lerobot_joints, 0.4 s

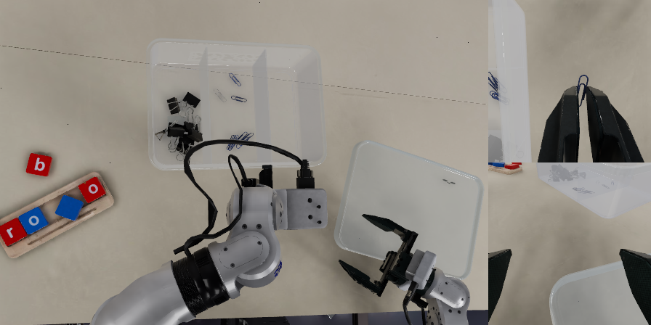R joints -1 -39 -11 -3 28 1 65, 242 -148 56, 51 84 -20, 85 -52 1, 82. L joints -83 43 -54 -4 -20 64 -61, 294 23 99, 3 -41 -91, -100 -3 -2, 7. Camera 293 208 700, 11 -25 -96, 0 -97 25
{"right_j1.pos": -0.6, "right_j2.pos": -38.5, "right_j3.pos": -11.1, "right_j4.pos": -2.9, "right_j5.pos": 27.9, "right_j6.pos": 1.4, "right_j7.pos": 64.9, "right_grip.pos": 100, "left_j1.pos": -83.4, "left_j2.pos": 43.1, "left_j3.pos": -54.5, "left_j4.pos": -3.8, "left_j5.pos": -19.6, "left_j6.pos": 64.0, "left_j7.pos": -61.2, "left_grip.pos": 8}

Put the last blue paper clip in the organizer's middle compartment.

{"right_j1.pos": -0.6, "right_j2.pos": -38.5, "right_j3.pos": -11.1, "right_j4.pos": -2.9, "right_j5.pos": 27.9, "right_j6.pos": 1.4, "right_j7.pos": 64.9, "right_grip.pos": 100, "left_j1.pos": -81.5, "left_j2.pos": 35.6, "left_j3.pos": -38.0, "left_j4.pos": 21.0, "left_j5.pos": -19.7, "left_j6.pos": 72.8, "left_j7.pos": -46.8, "left_grip.pos": 0}
